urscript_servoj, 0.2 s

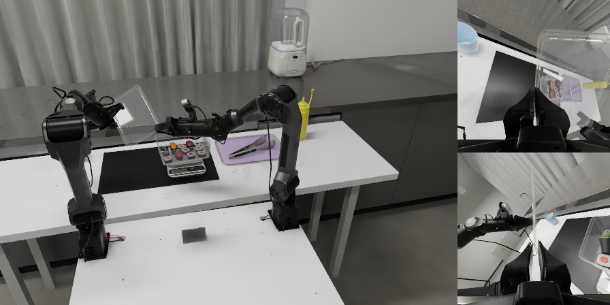R joints 43 90 -45 -32 -40 71, 278 75 228, 42 90 -11, 58 -37 -72, 7. L joints 8 73 -57 -40 45 13, 343 228 224, 63 -36 -69, 4 -87 49, 0. Camera -830 65 785, 84 -18 -52, -21 -98 0
servoj([0.7488, 1.5758, -0.7918, -0.5658, -0.6922, 1.2385]) # right
rq_move(236) # right
servoj([0.1335, 1.2738, -0.9916, -0.7040, 0.7912, 0.2282]) # left
rq_move(255) # left

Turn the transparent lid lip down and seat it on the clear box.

servoj([0.7478, 1.5749, -0.7954, -0.5713, -0.6913, 1.2384]) # right
rq_move(254) # right
rq_move(214) # left
